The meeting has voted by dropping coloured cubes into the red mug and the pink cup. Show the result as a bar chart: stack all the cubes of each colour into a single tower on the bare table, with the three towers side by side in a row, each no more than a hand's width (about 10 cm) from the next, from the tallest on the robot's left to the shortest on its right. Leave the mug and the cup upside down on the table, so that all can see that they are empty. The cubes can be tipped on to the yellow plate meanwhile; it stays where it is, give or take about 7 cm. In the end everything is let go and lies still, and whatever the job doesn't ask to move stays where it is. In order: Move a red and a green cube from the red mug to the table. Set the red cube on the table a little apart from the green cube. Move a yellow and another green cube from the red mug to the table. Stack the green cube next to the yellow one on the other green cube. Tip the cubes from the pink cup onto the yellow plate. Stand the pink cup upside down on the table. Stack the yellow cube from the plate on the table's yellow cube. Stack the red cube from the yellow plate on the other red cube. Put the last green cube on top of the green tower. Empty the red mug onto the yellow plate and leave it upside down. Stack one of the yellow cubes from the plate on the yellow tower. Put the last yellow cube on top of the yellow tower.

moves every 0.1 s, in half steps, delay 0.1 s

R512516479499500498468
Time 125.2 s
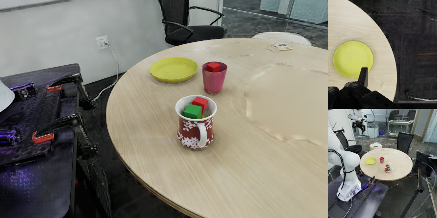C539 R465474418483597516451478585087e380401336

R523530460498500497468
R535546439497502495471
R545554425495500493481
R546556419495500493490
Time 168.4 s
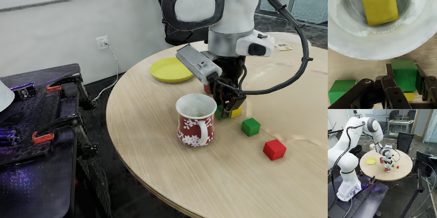C539 R529593354500600500467500595030e454440354

R482438495
R505430479
R523430462
R538446447
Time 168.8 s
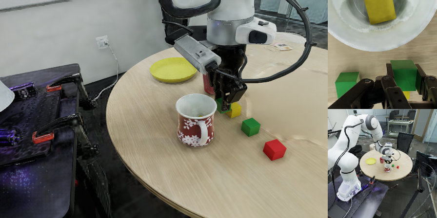C539 R530585353502600501468499595030e451435352

R544466440496498505490
R549482444497498507490
R541496457497498507490
R535510466495498506490
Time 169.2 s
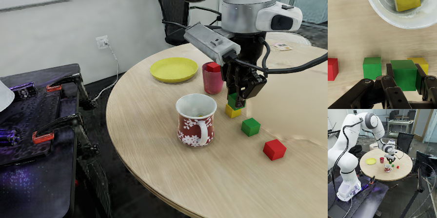C539 R536578345503600502468499595030e451433349

R532520473495498506490
R528526478495496506490
R527528479495496506490
R524526478495498506490
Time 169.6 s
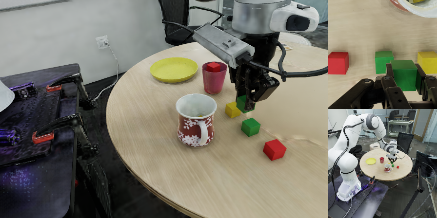C539 R540579342503600502468499595030e452435348

R522522480496498508490
R522520480496498508490
R523520481496496508490
R520518484496496505490
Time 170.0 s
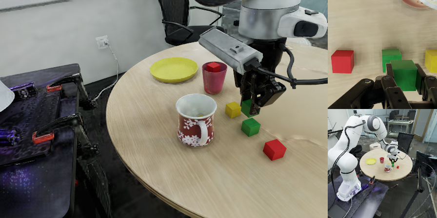C539 R542581340502600502469499595030e454437347

R514518488496498505490
R509516492496498505490
R507514495496498505490
R507512495496498505490
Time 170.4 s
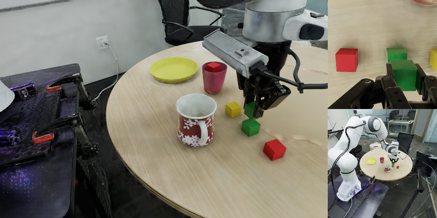C539 R543581339502600502468499595030e455439347

R507512495496498505490
R507510495496498505490
R504508495
R504504495
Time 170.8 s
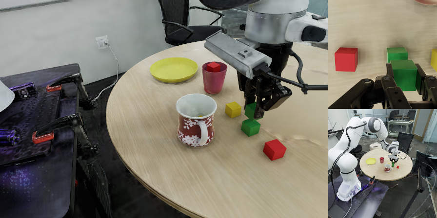C539 R544583340501600501467499594030e456440347

R501500494
hold
hold
hold
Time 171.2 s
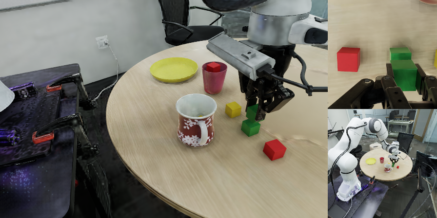C539 R544583339500600500467500594030e456441347

R497498502
R497498502
R497498502
R497498502
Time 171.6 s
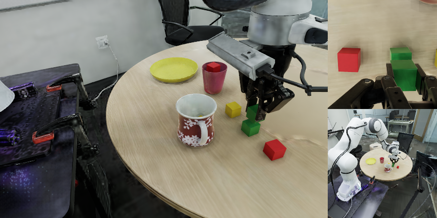C539 R544583339500600500468500595030e456441347

R497498502
R497498502
R500512503
R500524503
R500524503
R501522502
R506516501
R508510501
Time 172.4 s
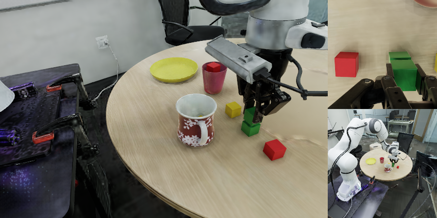C539 R543585339499600500467500595030e457442347

R511506502500500497528
R511504502500500497528
R508504501500500497528
R506504501500500497521
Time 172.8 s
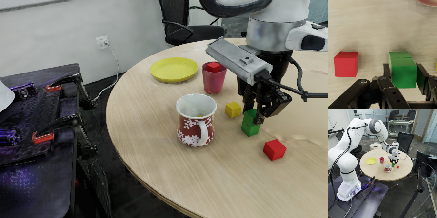C539 R544586339499600500467500594041e457443347

R503502500502500499512
hold
hold
hold
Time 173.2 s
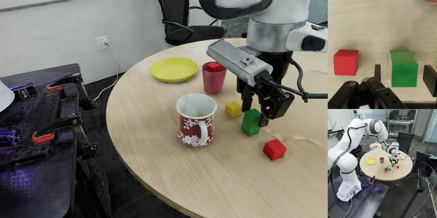C539 R544586339500600500467500594057e457443347

hold
hold
hold
hold
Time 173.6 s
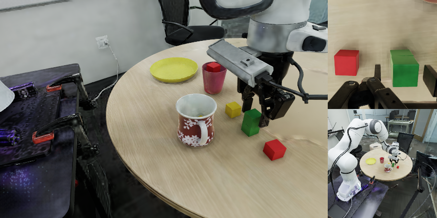C539 R545586339500600500468500595057e457443347

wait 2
R496482501
R491466501
R491436501
R488410501
R478410510494492502500
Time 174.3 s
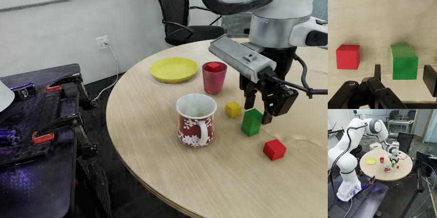C539 R547582339502600501468500595057e456440347

R465420520487484502500
R454432539477470502530
R447438554471464501530
R446442567467460501527
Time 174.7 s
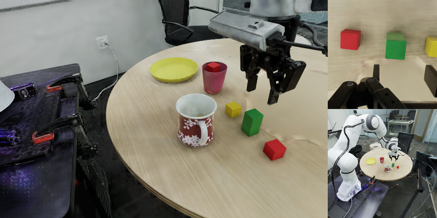C539 R546572343504600496459505591064e451435350

R448442568466460500519
R449444570466460500510
R449448567464460501500
R457460540474472501500
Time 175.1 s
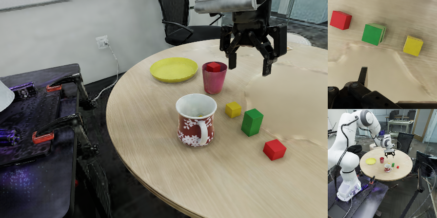C539 R542566357508598482440519577087e445430359

R457464540472474502500
R457466540469472505500
R464470525473480504500
R461472539470476506500
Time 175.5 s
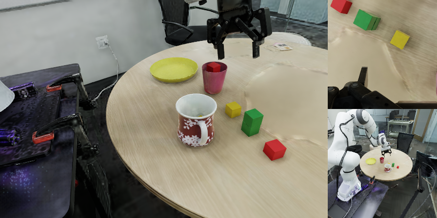C539 R538562368512595471427528562087e440428367

R462470546467472506500
R470472531472480505500
R473474541469478505500
R474474547465474505500
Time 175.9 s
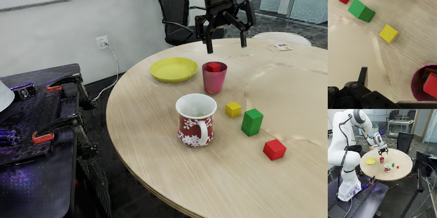C539 R534561376514592463419532549087e436427372

R477480558459468507500
R478488566457466508500
R482498566455466509500
R486506564454466510500
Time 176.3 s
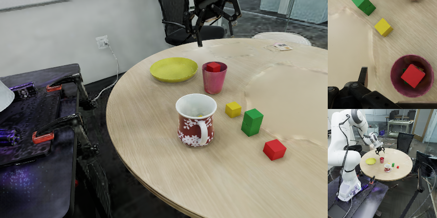C539 R528559389517585450410534527087e433430380

R493514556453466513500
R498518553451464514500
R502522545451466517500
R504526541451466517500
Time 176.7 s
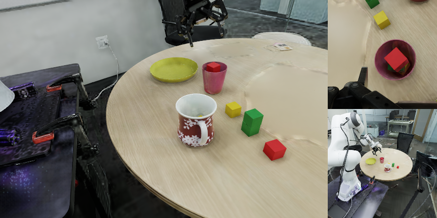C539 R525562398520577439405531507087e432436388

R507530534452468519500
R509534528450468520500
R514538517452470519500
R518536509455474516500
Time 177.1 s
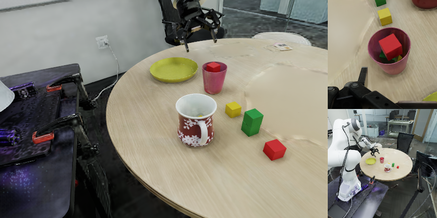C539 R523569404524565427403518484087e433449397

R519530503460478513500
R519520499466484511500
R520510498471486508500
R519502496477490506500
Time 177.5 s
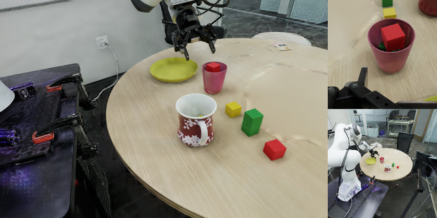C539 R523577404526556421404507474087e434459401

R518498497479490505500
R515496497481492504500
R514498495481492504500
R512496496482492503500
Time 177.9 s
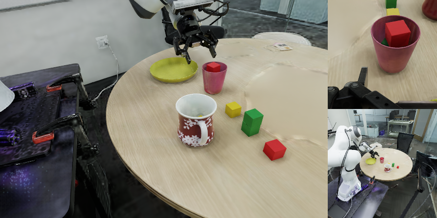C539 R524579404527553419404503470087e434464402

R512492496484494501500
R510486498487496499500
R510482500489496498500
R510478500491496497500
